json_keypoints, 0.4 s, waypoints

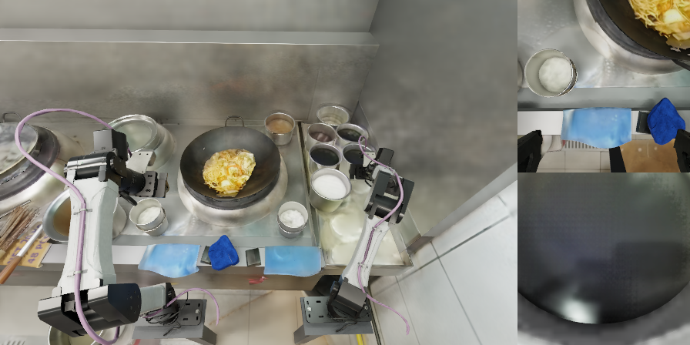R 565 -508 83, 67 -4 -74, -7 -100 0, 87. L 276 299 366, 46 -2 -89, -3 -100 1, 90. Camera -128 -9 917, 64 -2 -77, -2 -100 1
{"right": {"points": [485.1, -503.1, 171.9, 569.1, -455.0, 83.0, 561.9, -561.8, 82.9]}, "left": {"points": [220.7, 301.6, 472.9, 274.2, 244.4, 366.7, 277.8, 353.9, 366.0]}}

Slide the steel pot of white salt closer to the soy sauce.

{"right": {"points": [479.7, -505.3, 170.7, 561.3, -458.7, 79.2, 552.6, -564.3, 78.9]}, "left": {"points": [220.6, 301.6, 473.0, 274.1, 244.3, 366.8, 277.7, 353.9, 366.1]}}
